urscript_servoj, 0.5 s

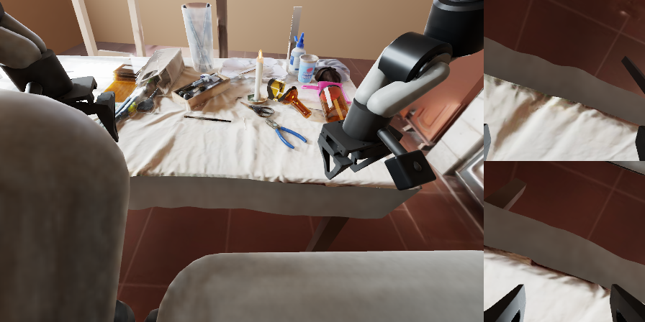R joints -86 68 -74 -124 -18 -61 -70, 320 -127 133, 0 0 -100, -32 95 1, 52. L joints -45 114 -25 -125 5 -64 -75, 334 317 193, -1 -1 -100, -33 94 0, 89. Torso joints 480. Base. Camera 56 59 428, 70 -1 -72, -1 -100 0
servoj([-1.5035, 1.1953, -1.2874, -2.1596, -0.3080, -1.0646, -1.2205]) # right
rq_move(107) # right
servoj([-0.7805, 1.9902, -0.4436, -2.1860, 0.0928, -1.1122, -1.3051]) # left
rq_move(2) # left
set_torso([0.480])
set_base([0.000, 0.000, 0.0000])

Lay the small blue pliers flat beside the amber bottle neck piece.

rq_move(106) # right
set_base([0.025, -0.005, 0.0275])
